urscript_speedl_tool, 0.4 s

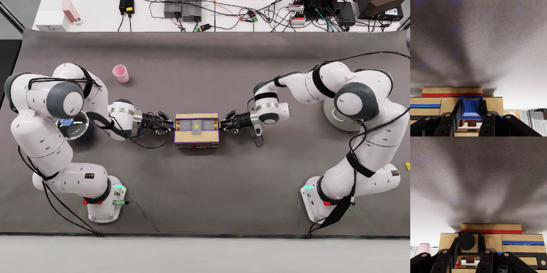R 75 1176 488, -86 51 0, 1 1 -100, 31. L -184 1177 486, 87 49 1, -2 1 100, 31. Camera 1214, -1 94 34, 100 1 0

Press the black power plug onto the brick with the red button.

speedl(in_tool([-0.008, 0.009, 0.018, 0.00, 0.00, 0.00]), a=5) # right
rq_move(254) # right
speedl(in_tool([-0.007, -0.002, 0.013, 0.00, 0.00, 0.00]), a=5) # left
rq_move(254) # left
